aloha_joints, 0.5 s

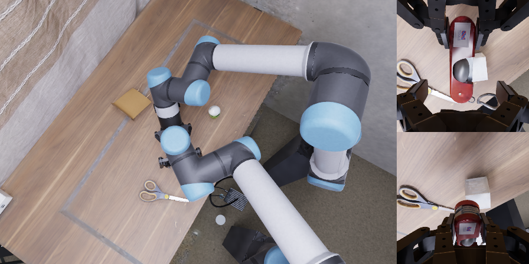R joints -172 -67 93 -93 -62 48, 480 77 149, -42 41 -81, -71 -70 1, 29. L joints -213 -92 119 -117 -90 12, 436 120 168, 0 0 -100, -71 -70 0, 85. Camera 288 256 1132, 15 -26 -95, -87 -50 0
[-3.723, -1.599, 2.082, -2.049, -1.572, 0.204, 1.00, -2.993, -1.170, 1.627, -1.621, -1.078, 0.839, 0.35]

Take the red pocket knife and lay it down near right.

[-3.721, -1.614, 2.074, -2.029, -1.572, 0.205, 1.00, -2.993, -1.170, 1.627, -1.621, -1.078, 0.839, 0.00]
